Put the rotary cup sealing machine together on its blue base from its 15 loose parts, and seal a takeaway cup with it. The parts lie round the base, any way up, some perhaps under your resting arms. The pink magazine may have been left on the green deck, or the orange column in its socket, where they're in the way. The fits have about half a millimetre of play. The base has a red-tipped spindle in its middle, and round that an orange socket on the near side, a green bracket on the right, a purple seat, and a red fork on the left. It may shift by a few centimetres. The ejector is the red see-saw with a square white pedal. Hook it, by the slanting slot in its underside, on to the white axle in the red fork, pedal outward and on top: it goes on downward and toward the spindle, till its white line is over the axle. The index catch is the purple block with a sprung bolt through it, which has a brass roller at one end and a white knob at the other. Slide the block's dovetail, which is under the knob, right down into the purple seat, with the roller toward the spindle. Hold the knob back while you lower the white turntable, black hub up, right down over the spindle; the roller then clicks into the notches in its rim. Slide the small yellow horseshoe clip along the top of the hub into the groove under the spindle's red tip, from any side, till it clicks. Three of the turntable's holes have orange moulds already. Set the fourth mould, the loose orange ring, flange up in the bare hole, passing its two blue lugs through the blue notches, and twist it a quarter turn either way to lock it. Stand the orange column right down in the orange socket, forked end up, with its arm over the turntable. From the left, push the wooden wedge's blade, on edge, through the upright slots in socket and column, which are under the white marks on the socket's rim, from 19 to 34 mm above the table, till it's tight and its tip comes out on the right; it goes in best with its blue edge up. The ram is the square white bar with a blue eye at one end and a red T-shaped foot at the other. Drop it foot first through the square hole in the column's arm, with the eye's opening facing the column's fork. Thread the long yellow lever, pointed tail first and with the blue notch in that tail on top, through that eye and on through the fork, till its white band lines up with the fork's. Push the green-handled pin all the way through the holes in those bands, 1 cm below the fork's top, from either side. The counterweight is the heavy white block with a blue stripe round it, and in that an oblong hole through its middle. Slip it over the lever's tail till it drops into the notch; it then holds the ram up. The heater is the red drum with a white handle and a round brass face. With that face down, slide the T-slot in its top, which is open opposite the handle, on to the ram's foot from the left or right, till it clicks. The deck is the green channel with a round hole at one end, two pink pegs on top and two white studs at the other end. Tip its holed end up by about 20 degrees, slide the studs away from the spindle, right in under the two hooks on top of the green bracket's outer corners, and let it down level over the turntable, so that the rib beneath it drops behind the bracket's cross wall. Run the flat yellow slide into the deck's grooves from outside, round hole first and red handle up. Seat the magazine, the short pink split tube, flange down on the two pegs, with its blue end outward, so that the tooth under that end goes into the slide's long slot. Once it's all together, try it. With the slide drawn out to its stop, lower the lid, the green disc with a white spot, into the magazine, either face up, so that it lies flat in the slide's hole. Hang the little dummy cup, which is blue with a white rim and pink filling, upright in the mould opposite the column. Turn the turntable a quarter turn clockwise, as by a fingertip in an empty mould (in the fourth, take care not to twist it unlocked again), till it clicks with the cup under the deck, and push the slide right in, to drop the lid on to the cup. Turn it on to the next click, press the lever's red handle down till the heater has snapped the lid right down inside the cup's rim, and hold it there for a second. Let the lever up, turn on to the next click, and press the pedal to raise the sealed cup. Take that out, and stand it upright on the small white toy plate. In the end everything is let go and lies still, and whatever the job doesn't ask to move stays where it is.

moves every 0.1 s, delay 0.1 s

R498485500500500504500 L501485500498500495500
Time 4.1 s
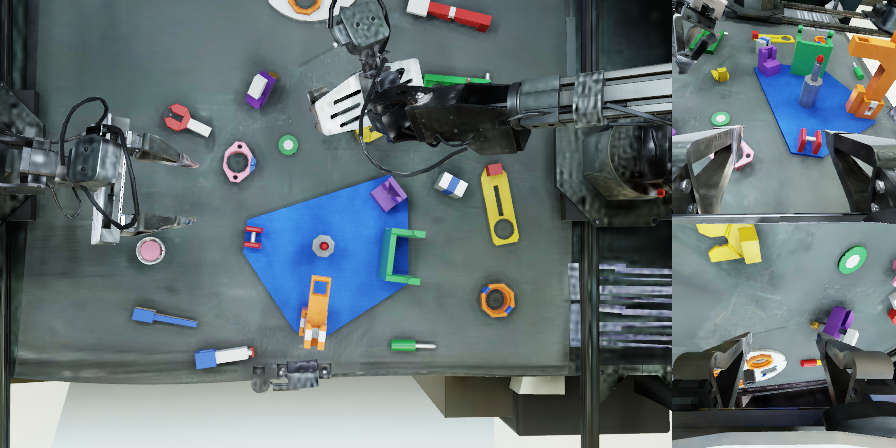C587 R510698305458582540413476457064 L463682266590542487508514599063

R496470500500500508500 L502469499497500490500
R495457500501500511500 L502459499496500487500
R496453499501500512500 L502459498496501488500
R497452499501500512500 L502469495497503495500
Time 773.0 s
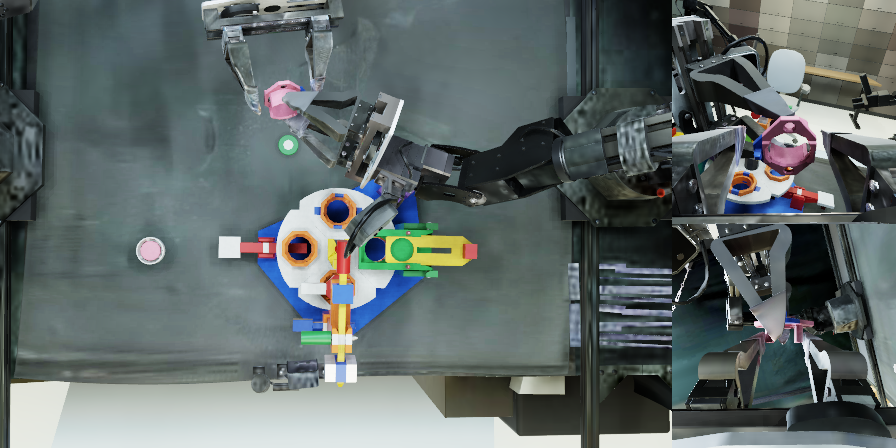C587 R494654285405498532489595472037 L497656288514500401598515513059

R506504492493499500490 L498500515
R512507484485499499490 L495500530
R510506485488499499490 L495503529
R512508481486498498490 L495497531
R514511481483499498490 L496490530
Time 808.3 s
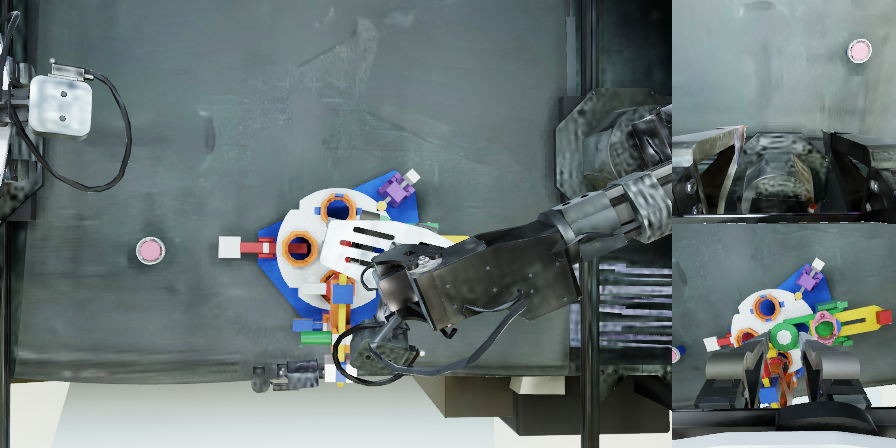C587 R523664251495598521598509480029 L428654280508600497501502600059

R521518489503488494490
R519520492503490495490
R516518493503491496490
R512518493502493497490
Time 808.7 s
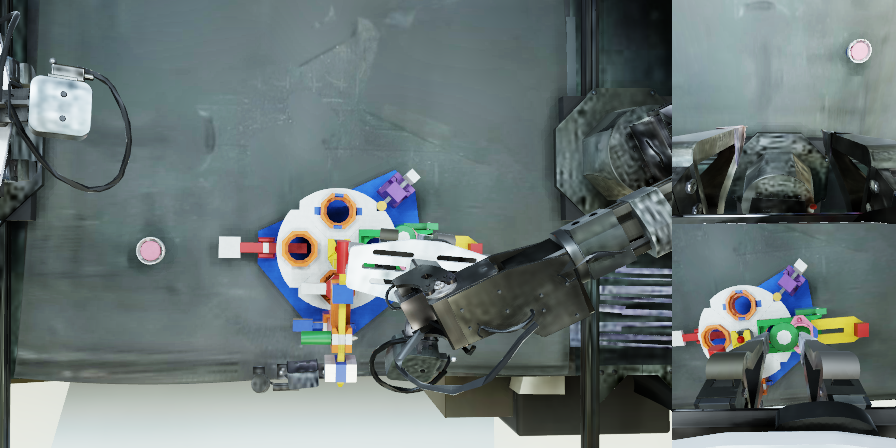C587 R529669249498597524599504490029 L428654280508600497501502600059

R508517494501495498490
R505516496500497499490
R505515496
R504512496
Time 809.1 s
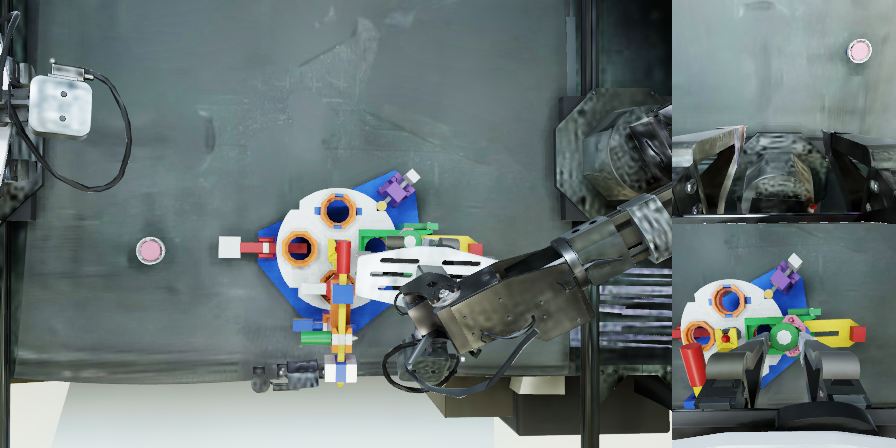C587 R531674248499597525600503494029 L428654280508600497501502600059

R503510496
R504510495
R504511495
R504512494
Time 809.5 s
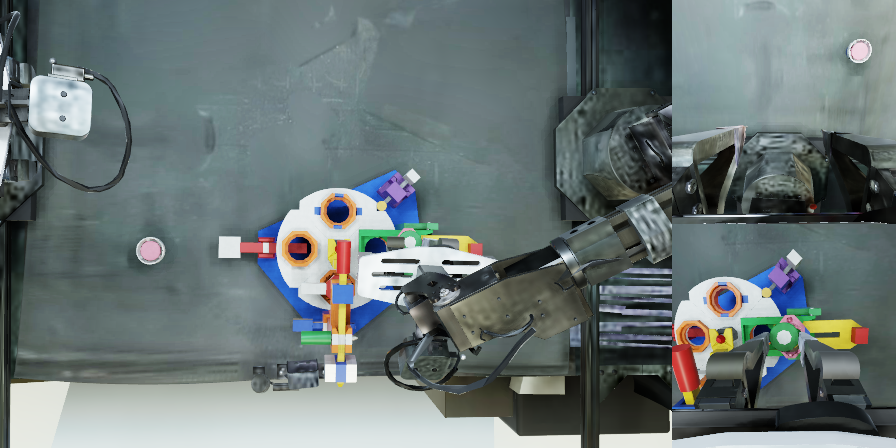C587 R532677247498597524600503495029 L428654280508600497501502600059

R503510495
R503508496
R503506497
R502505497
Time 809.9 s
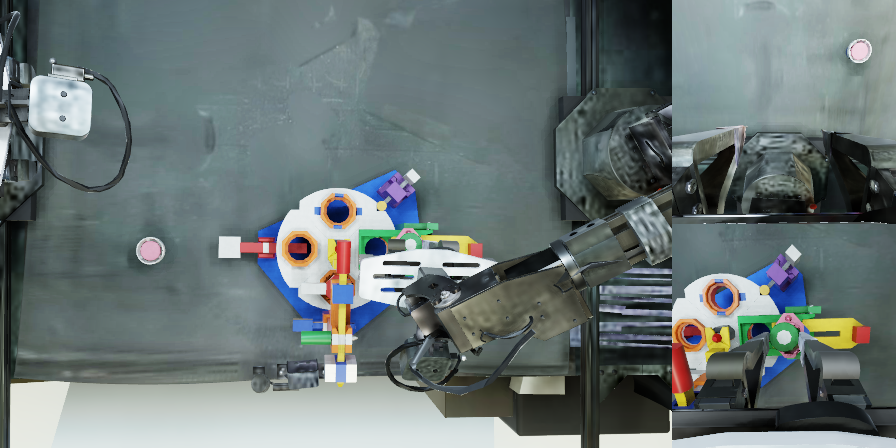C587 R532678247498597524600503495029 L428654280508600497501502600059

R502505497
R502505497
R502505497
R502505497
R502505497
R502505497
R502505497
R502504498
R502502499
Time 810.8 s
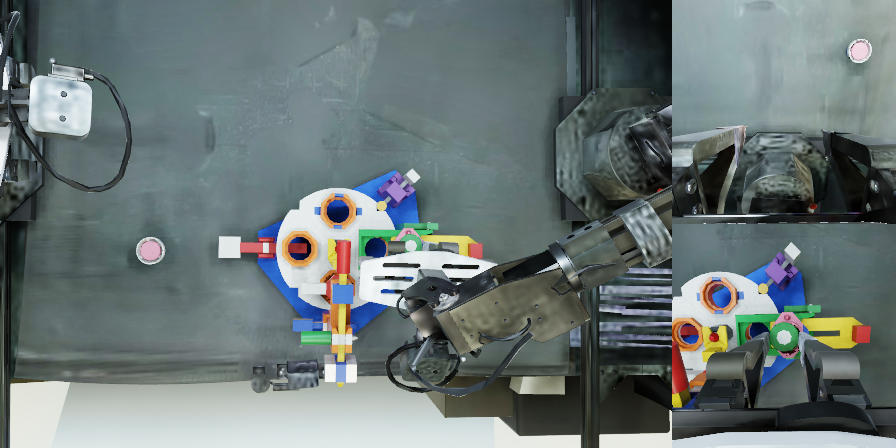C587 R532680246499597525600502496029 L428654280508600497501502600059

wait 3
R501501499
R501502498
R501502497
R502503497
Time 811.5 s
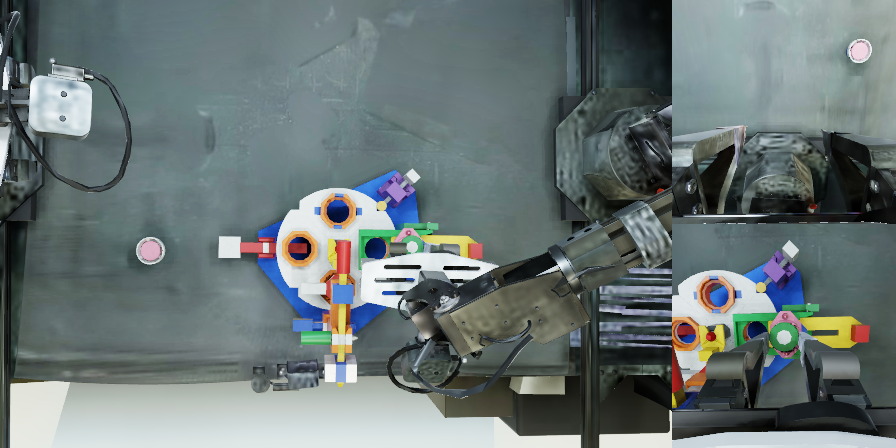C587 R533680246499597525600502495029 L428654280508600497501502600059

R502503498
R502503498500499499490
R501503499
R500504499
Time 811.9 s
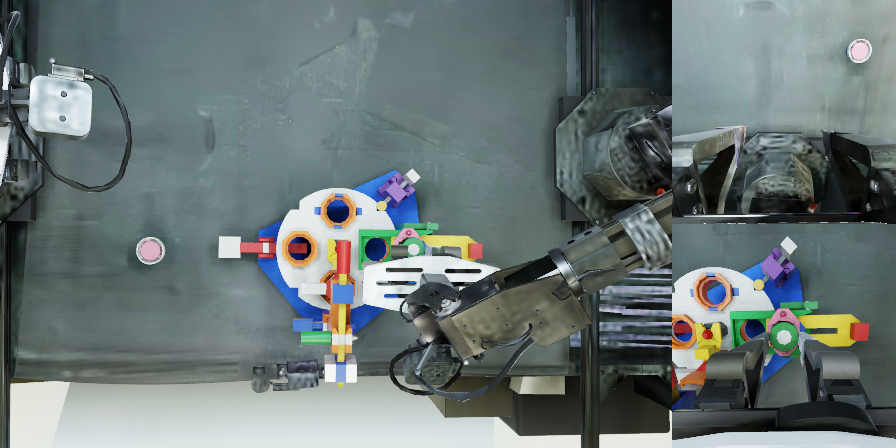C587 R533681245499597525600502496029 L428654280508600497501502600059

R500505499
R500506499
R500506499
R500505499
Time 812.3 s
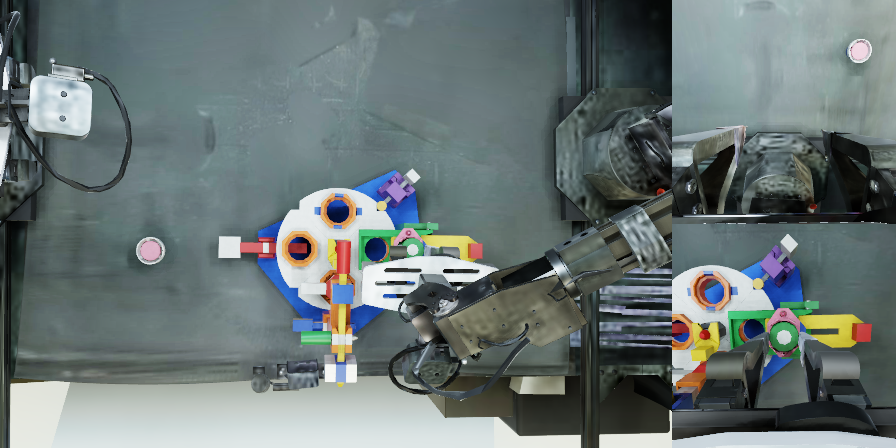C587 R533682245499597525600502496029 L428654280508600497501502600059

R501506499
R500508500
R500508500
R499505500
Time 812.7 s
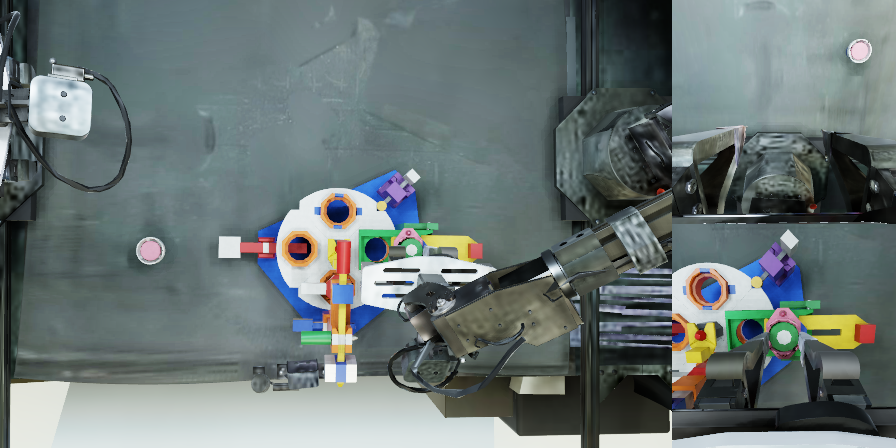C587 R533685245499597525600502497029 L428654280508600497501502600059

hold
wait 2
R500502500
R499503500
R500502501
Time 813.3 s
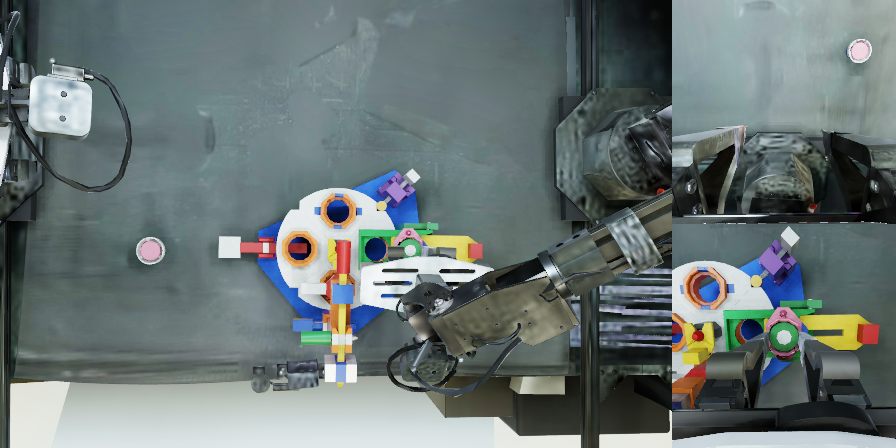C587 R533686245499597525600502496029 L428654280508600497501502600059

hold
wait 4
R500500500500500500514
R500500500500500500509
R500500500500501500507
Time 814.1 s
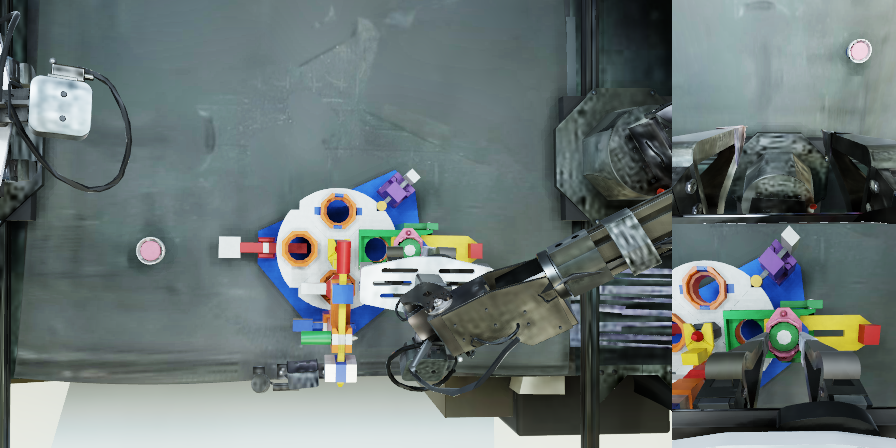C587 R533686245499597525600502497034 L428654280508600497501502600059

hold
hold
hold
hold
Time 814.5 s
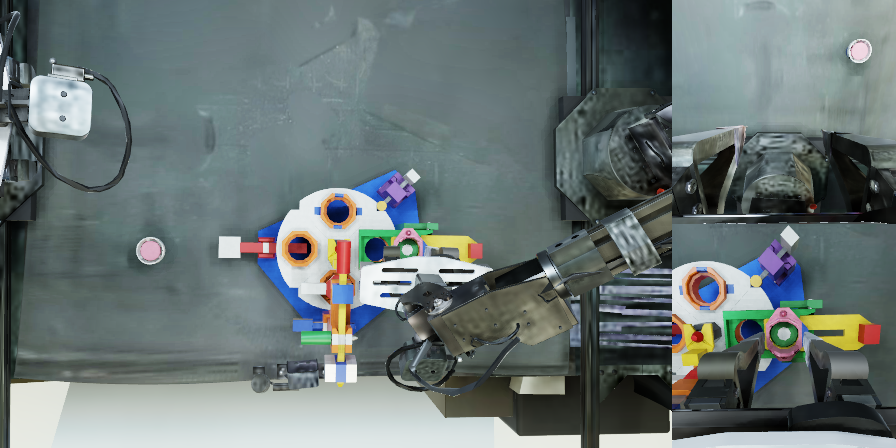C587 R533686245499597525600502496038 L428654280508600497501502600059

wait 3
R499488497 L510508492498494503500
R500475495 L519516483496490505500
R499473493 L520516482496491505500
R500470495498502502500 L521517479495490505500
R501469500497506504500 L522518477495488506500
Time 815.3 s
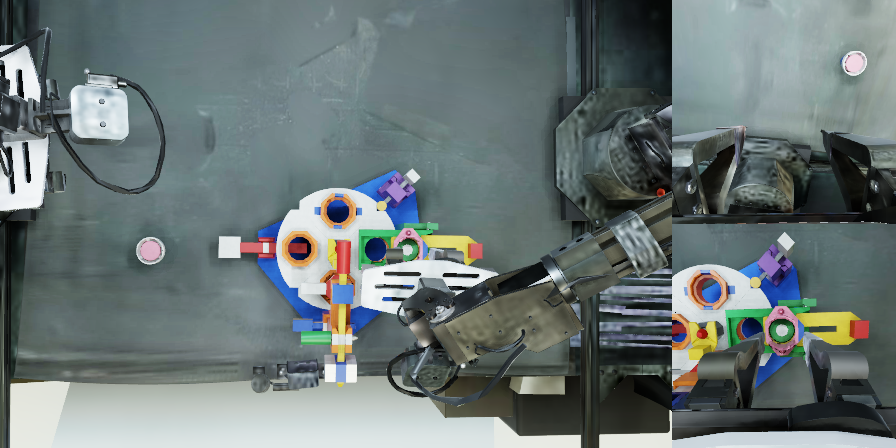C587 R534681244501597526600500495038 L433660276502600494489506599059

R501473502497506504500 L520514479496490504500
R503476509497510504500 L519515477497490504500
R505477515496514505500 L521518475496488505500
R504481515497512504500 L517514479497491503500
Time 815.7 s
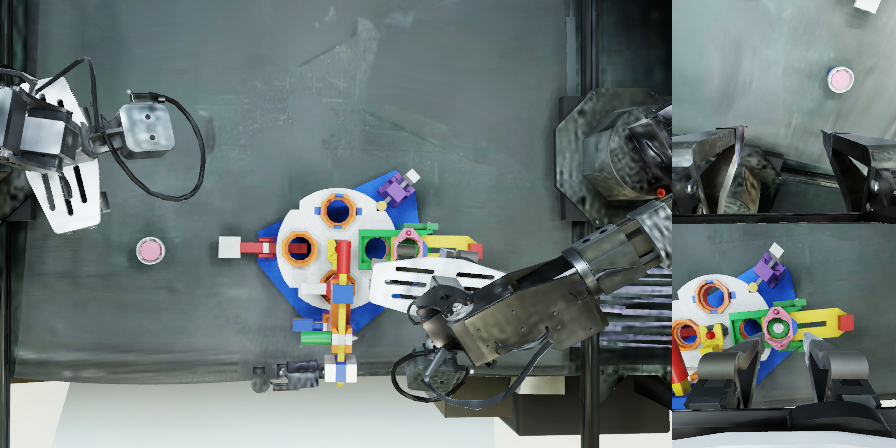C587 R535674246500597524599503486038 L439667269495599490473508596059

R507484517497514504500 L516515478497490504500
R511485519496516503500 L516519476497487505500
R509488517497514503500 L514515479498490504500
R510488518497514503500 L512517479499490504500
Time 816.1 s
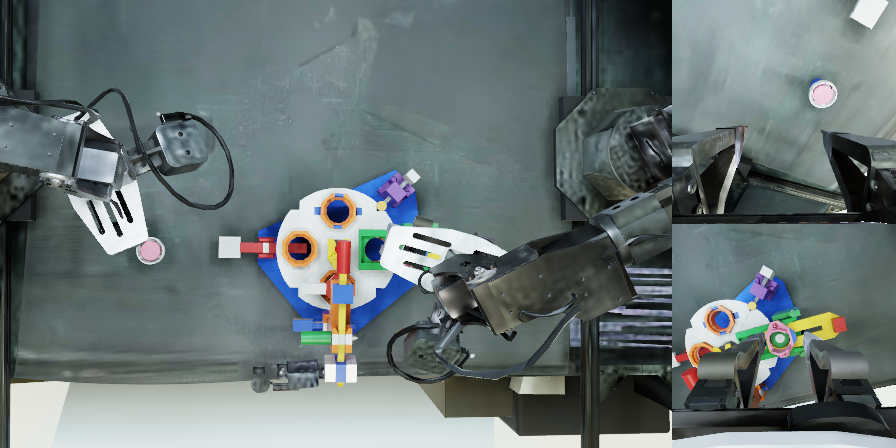C587 R538668252499598520594507467038 L443676261488598486456508590059

R513488518496516503500 L513521476499488505500
R511489516497514503500 L511517479499491504500
R512489517497515503500 L509519479499491504500
R515489519497518503500 L509523479500489505500
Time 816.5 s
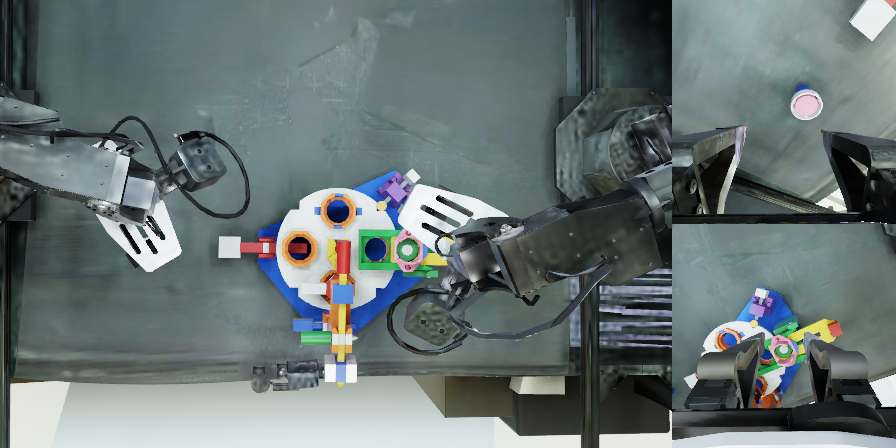C587 R541665257499599517587509452038 L446683256483597484445504584059

R511492515497513502500 L506517483500493503500
R512492515497514503500 L503516487499496501500
R516491517496517503500 L501518489
R519490519496521504500 L499514492
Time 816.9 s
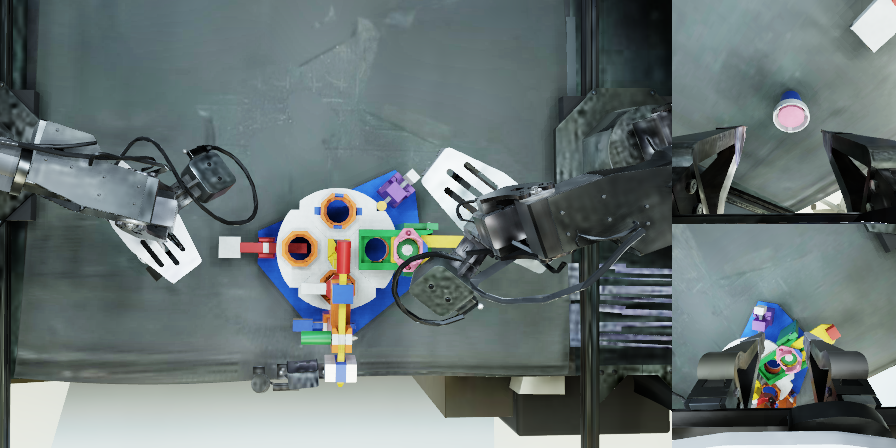C587 R546661262498599514577510437038 L448691251481597483438502578059

R520491520496522503500 L497506495
R521492518496522503500 L498500497
R522493517495521503500 L498498497
R522494516495521503500 L498498498
